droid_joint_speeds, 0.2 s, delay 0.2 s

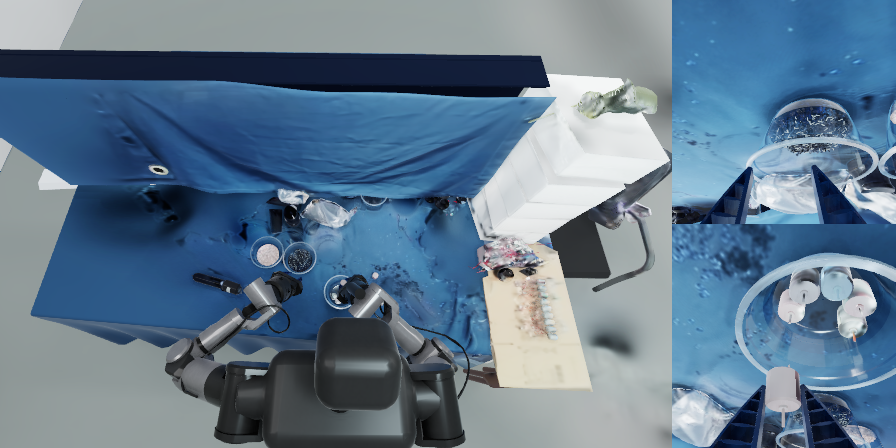R joints -20 -20 38 -117 -12 85 93, 348 -17 103, 40 24 -88, -71 70 -13, 24. L joints -15 51 -33 -124 -149 -66 63, 371 173 112, 45 -22 -87, 43 90 -1, 40. Camera 72 7 1363, 38 1 -92, 1 -100 0

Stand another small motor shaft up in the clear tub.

[-0.01, -0.01, 0.01, -0.01, 0.00, 0.01, 0.02, 0.87, 0.00, 0.00, 0.00, 0.00, 0.00, 0.00, 0.00, 0.60]
